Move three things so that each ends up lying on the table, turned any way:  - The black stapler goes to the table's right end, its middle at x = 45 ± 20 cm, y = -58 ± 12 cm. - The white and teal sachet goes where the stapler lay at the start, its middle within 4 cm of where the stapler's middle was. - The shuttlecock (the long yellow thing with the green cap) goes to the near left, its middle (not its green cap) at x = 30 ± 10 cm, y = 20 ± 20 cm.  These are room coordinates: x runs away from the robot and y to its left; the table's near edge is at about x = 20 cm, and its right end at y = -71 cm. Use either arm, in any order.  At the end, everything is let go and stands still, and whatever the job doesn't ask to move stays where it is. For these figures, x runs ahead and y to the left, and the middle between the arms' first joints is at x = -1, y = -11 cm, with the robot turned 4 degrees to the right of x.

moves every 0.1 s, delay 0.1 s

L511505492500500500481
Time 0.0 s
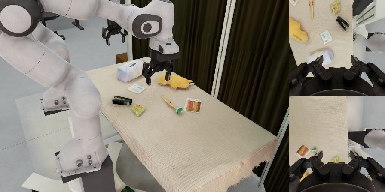C532 R515625469497600499411497455085e411537416 L459620580501600502410502457085e352537526

L521510484500499500481
L539519471500499500483
L553528458498498501500
L565536449497498502500
L571539446496497502500
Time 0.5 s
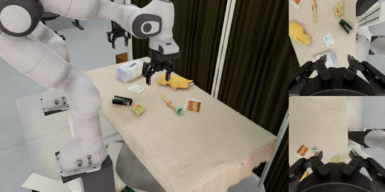C532 R515625469497600499411497455085e411537416 L470624572503600505410505457066e359535528

L574540446496497502500
L575539447496497502500
L575539447496497503500
L575538447495497503500
L575538447496497502500
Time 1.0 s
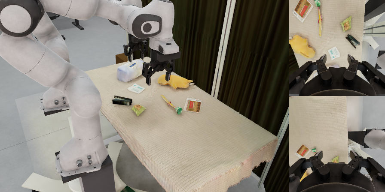C532 R515625469497600499411497455085e411537416 L492636554503600504411504455066e380530535

L575539449497497502500
L574539450499498502500
L575540451499498502500
L575541451
L576542451
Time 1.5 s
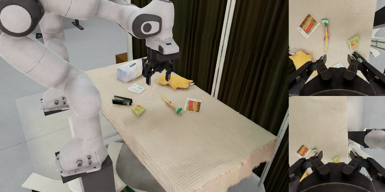C532 R515625469497600499411497455085e411537416 L519649533502600501412502453066e411535543

L574546452500498502500
L573550453500497502500
L563556460500497502500
L554561469501497502500
L537557483502498502500
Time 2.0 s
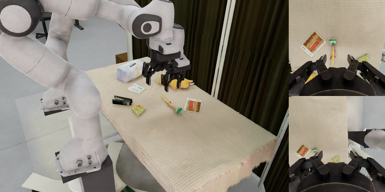C532 R515625469497600499411497455085e411537416 L542665515501600498413500451066e435549545

L524550493502498501500
L515532500
L510516503502498499500
L507505503503499499500
L506500502503499499500
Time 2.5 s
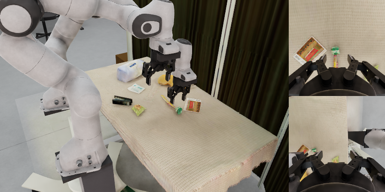C532 R515625469497600499411497455085e411537416 L547677513499600497413498450066e446559544

L504501502503499499500
L502502502503499500500
L501503501
L501503501
L501502501
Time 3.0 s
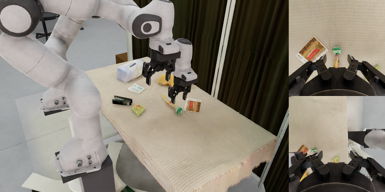C532 R515625469497600499411497455085e411537416 L547677513500600500414500449066e446559543

L500502501
L500502501
hold
hold
hold
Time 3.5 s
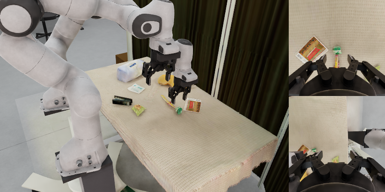C532 R515625469497600499411497455085e411537416 L548677514500600500414500449066e446559543

hold
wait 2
L500507498500500500494
L500516496500500500494
L501526495500500500494
L502534494
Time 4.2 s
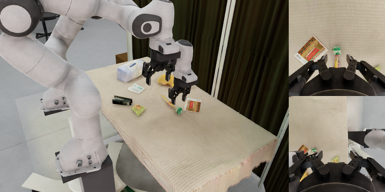C532 R515625469497600499411497455085e411537416 L547679514499600501414499449060e447560543

L504535495
L505534496
L506527498
L506520499
L506512499
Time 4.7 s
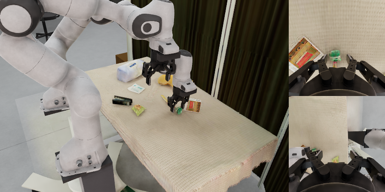C532 R515625469497600499411497455085e411537416 L546692513497600501414498450059e451566542

L505508499500500497500
L505504499500500497500
L504503499
L504501499
L504500499
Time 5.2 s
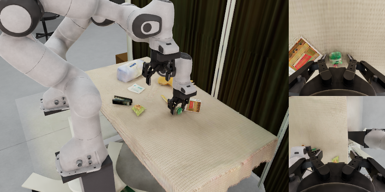C532 R515625469497600499411497455085e411537416 L547694513498600501414499450059e452568542

L504500499499500498494
L504499499499500498494
L503500499499500498460
L502500499499500498460
L501500499500500499460
L501500500500500499464
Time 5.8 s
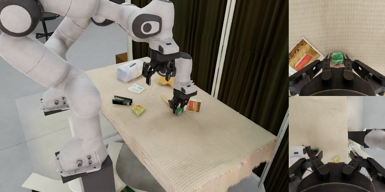C532 R515625469497600499411497455085e411537416 L548694512499600500414499450032e452568542

L500501500500500499471
L500501500500500499471
L499501500500500499471
L498501500
L497501500
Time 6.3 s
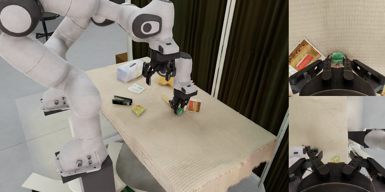C532 R515625469497600499411497455085e411537416 L548694512500600500413500450029e452568542

L497501500
L497500500
L497500500
L497500500
L497500500
L497500500
L497500500
L497500500
L497500500
L497500500
L497490500
L497479500
L497461500
L496444501
L482430509500498502490
L467423517499497503490
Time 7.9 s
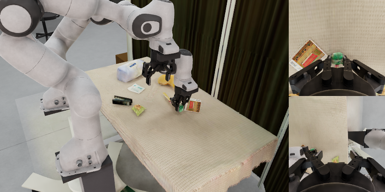C532 R515625469497600499411497455085e411537416 L550687513502600501413503450029e450564542

L445438530498495503490
L427456542497494503490
L414475549497495503490
L410487551497496503490
L411492550497496502490
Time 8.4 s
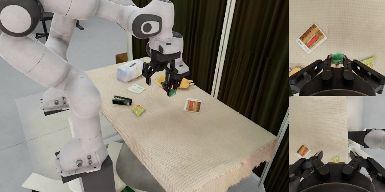C532 R515625469497600499411497455085e411537416 L532671527501600502418502443029e432547545

L413492548497496501490
L416490546497496500490
L417489546498497500490
L418488547499497500490
L419488548499496499490
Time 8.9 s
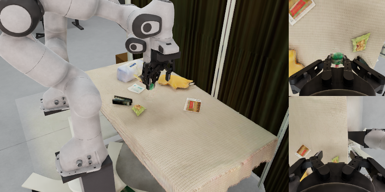C532 R515625469497600499411497455085e411537416 L504671546499600501422500438029e413536546

L420488548499496499490
L421489548499496498490
L422489547499496498490
L423490547499496498490
L425497545499496498490
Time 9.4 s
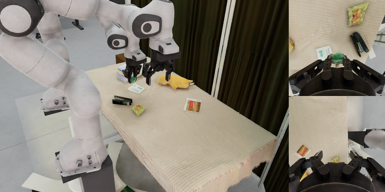C532 R515625469497600499411497455085e411537416 L477671565498600501426500432029e395530544

L427504544498496498490
L441523534498498498490
L456539524
L474547512
L488551504
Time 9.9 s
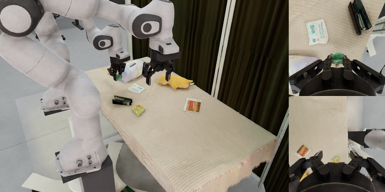C532 R515625469497600499411497455085e411537416 L457677578501600501430502429029e388530544

L496546502498502502490
L500539502498502502490
L502528504499502502490
L504518506
L505511507
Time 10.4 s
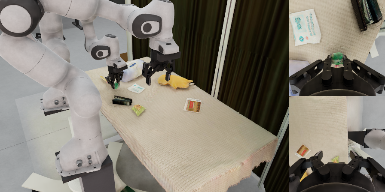C532 R515625469497600499411497455085e411537416 L454691577501600501429501429029e403532552

L504506507
L504504506499500501537
L503503505499500501537
L503503504499500501537
L503503504499500501528
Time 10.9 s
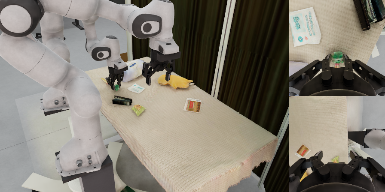C532 R515625469497600499411497455085e411537416 L454692578501600501429501429050e405533554

L503503504499500501515
L502503503
L501503502
L500502500
hold
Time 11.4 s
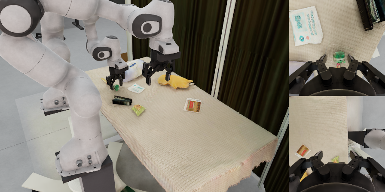C532 R515625469497600499411497455085e411537416 L455693579501600500430501429065e406534555

hold
hold
hold
hold
hold
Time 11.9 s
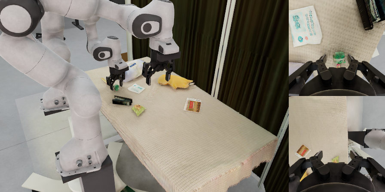C532 R515625469497600499411497455085e411537416 L455693578500600500429500429065e407534555

hold
hold
hold
hold
hold
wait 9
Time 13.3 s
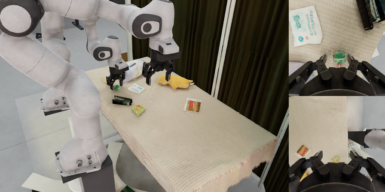C532 R515625469497600499411497455085e411537416 L455693579500600500429500429065e406534555

hold
R493506511500495500500 L499486499
R486512521500489500500 L499472499
R474523540500484500500 L499448500
R464533554501482500500 L500428501
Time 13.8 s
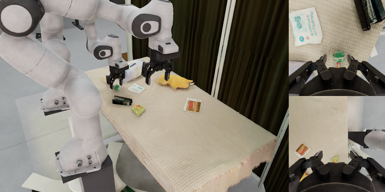C532 R513626473498600499414497449085e412537416 L455688578499600498429498429065e398533550

R456541564501481500500 L496413507502501498519
R453544567501481500500 L493405512502501497519
R453546568500482501500 L485408525502500497518
R454546569500483501500 L479415538502499497505
R455546569500484502500 L472424552
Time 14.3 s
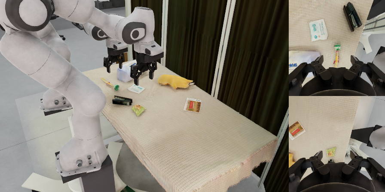C532 R498637494500600499428500431085e416535416 L454660580499600498428498430084e371531533

R455546570500484502500 L468432561
R455548570500485502500 L467440565503499501500
R455548571499485503500 L468446564504499503500
R456551571499485503500 L473458555504499504500
R457554571499485503500 L478467547504499504500
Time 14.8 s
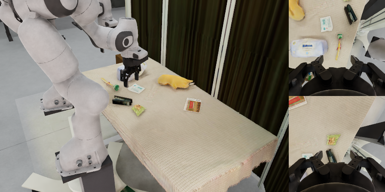C532 R480654520502600500448501415085e431531431 L443632598504600497429501430084e355537522

R464560561499484503500 L484481534504499504500
R472565551499484502500 L488492525504499504500
R483560534499484502500 L489499520503499505500
R491554521499484502500 L490502518503499505500
R496535512499489502500 L490502519504499505500
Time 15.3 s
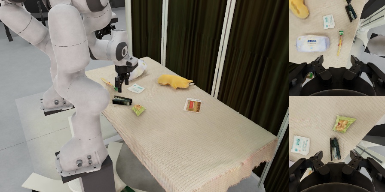C532 R470672535502600500466501406085e445532450 L442627602504600497428501430084e355537522

R500519507499494501500 L490502519504499505500
R504506506500497500500 L492502518503499504500
R506500505 L496502514502498503500
R505500504 L499502509
R505501502 L502502505
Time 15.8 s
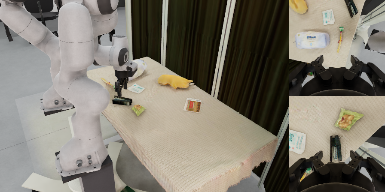C532 R468679537500600499471499404085e452534458 L439627606501600500428500430084e356537522

R504501501 L503502502
R502502500 L503501501
R501502501 L502500499
R500502501 L502500499
R500502501 L502499498
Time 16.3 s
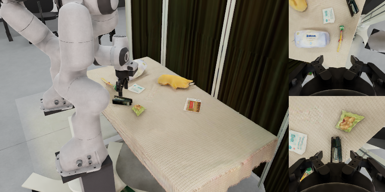C532 R469678537501600499472500404085e452534458 L439628607499600499429499429084e358536524

R499502501 L501499498
R499502501 L501500498
L500500498
L500500498
L499500498
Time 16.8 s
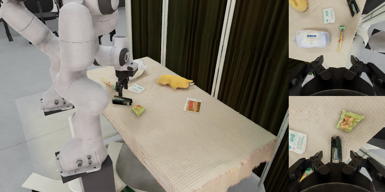C532 R469679538500600499473500404085e452534458 L440628607500600500429500429084e358536524

L499500498
L499500498
L499500498
L499500498
L499500498
L499500498
L500500498
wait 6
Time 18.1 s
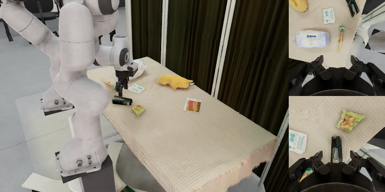C532 R469679538500600500473500404085e452534458 L440628606500600500429500429084e357536523

hold
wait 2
R500507500500499500500
R499515501
R498525502500498500500
R497534502
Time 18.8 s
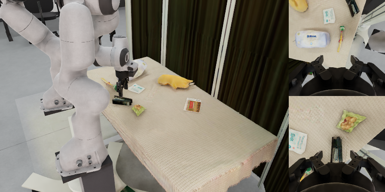C532 R470680538501600500475500403085e453535459 L440628606500600500429500429084e357536523

R496536502500500502500
R495535503
R495528505
R496522506
R496515506
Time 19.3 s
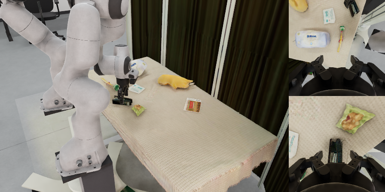C532 R469692537500600499478499402085e460540467 L440628606500600500429500429084e357536523

R497510506
R497506505
R497504505
R497502504500502499490
R497501504500502499490
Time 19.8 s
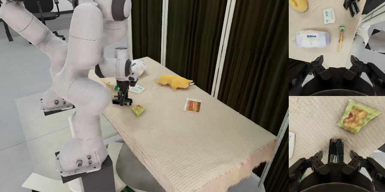C532 R469694538500600499479499402084e462541470 L440628606500600500429500429084e357536523

R497501504500503499482
R498500504500503500491
R498501503500502500460
R499501502500501500460
R499501501500501500460
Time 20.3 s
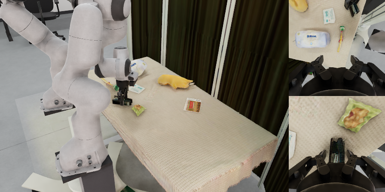C532 R469694538500600500478500403049e461541470 L440628606500600500429500429084e357536523

R499501501500501500460
R499501500500501500460
R499501500500501500460
R499501500500501500460
hold
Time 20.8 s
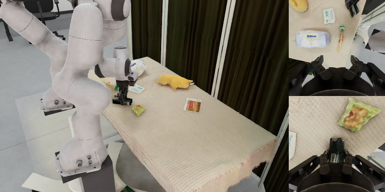C532 R469694539500600500476500403043e461541470 L440628606500600500429500429084e357536523

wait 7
R499490500
R499479499
R503461495
R507443489
R525436469
R540437448500498498490
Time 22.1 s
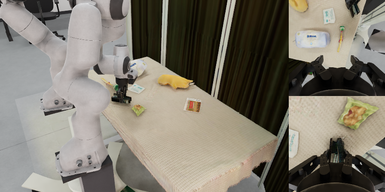C532 R468689539498600500474499403043e459539466 L440628606500600500429500429084e357536523

R551453426500498497490
R554469412499498497490
R553481407499498497490
R550487409
R549489413
